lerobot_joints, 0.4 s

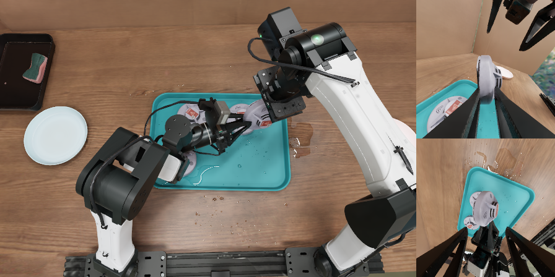R joints 22 107 109 -84 -2 94, 348 -107 219, 11 8 -99, -94 -31 -14, 62. L joints -28 121 40 79 45 -16, 342 -60 134, 31 -95 -1, -91 -30 30, 23. Camera 63 35 809, 33 0 -94, -3 -100 -1
{"right_j1.pos": 22.1, "right_j2.pos": 107.2, "right_j3.pos": 108.8, "right_j4.pos": -83.9, "right_j5.pos": -2.1, "right_j6.pos": 93.7, "right_grip.pos": 67, "left_j1.pos": -27.6, "left_j2.pos": 120.6, "left_j3.pos": 39.8, "left_j4.pos": 79.2, "left_j5.pos": 44.9, "left_j6.pos": -15.9, "left_grip.pos": 24}

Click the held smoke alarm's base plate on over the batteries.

{"right_j1.pos": 21.9, "right_j2.pos": 107.7, "right_j3.pos": 108.9, "right_j4.pos": -84.1, "right_j5.pos": -1.9, "right_j6.pos": 94.1, "right_grip.pos": 66, "left_j1.pos": -27.6, "left_j2.pos": 121.7, "left_j3.pos": 40.1, "left_j4.pos": 80.5, "left_j5.pos": 45.3, "left_j6.pos": -72.4, "left_grip.pos": 0}
